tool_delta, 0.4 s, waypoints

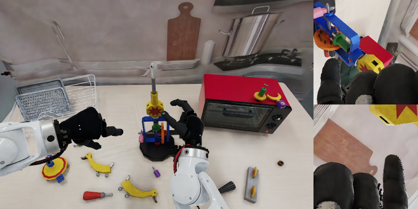R 26 417 375, -79 -28 55, -57 -1 -82, 35, tips -12 -131 195, -3 -180 191, -4 -127 90, 6 -125 86, 10 -127 69. L -172 444 298, 4 95 30, 79 -22 58, 49, tips -40 128 191, -31 185 187, -11 134 94, -1 132 80, 10 126 67. Camera 697, -2 72 69, 100 3 0

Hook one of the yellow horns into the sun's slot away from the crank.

R501501500500500500502t501499500i500500500m500500500r500500500 L496457540506488483501t501500500i501499500r500500500
